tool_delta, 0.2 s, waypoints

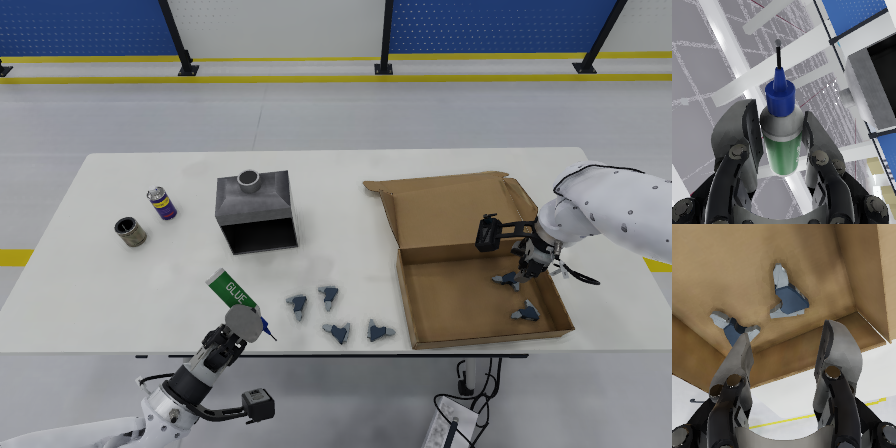R 378 694 378, -2 100 4, 38 -3 92, 55. L -151 560 227, 58 -12 81, -40 82 41, 34. Camera 774, -2 81 58, 100 2 0

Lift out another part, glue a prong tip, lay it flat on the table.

R494503513501498494502 L500500500500500500466
